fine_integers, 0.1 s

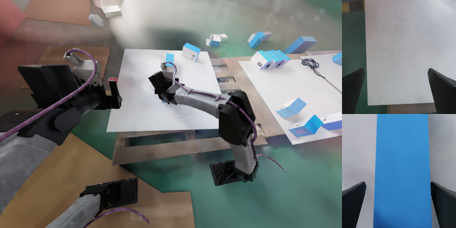R 513 -9 52, 83 -18 -53, -20 -98 3, 86. L 378 261 187, 79 -11 -60, -14 -99 0, 87. Camera 113 57 557, 39 -12 -91, -14 -99 7
51280,-877,5246,26403,-2427,14507,8609,37794,26055,18706,27514,-1955,13680,8676

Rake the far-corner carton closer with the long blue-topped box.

52245,-1252,4491,26572,-2492,14545,8700,37802,26028,18709,27532,-1943,13686,8700
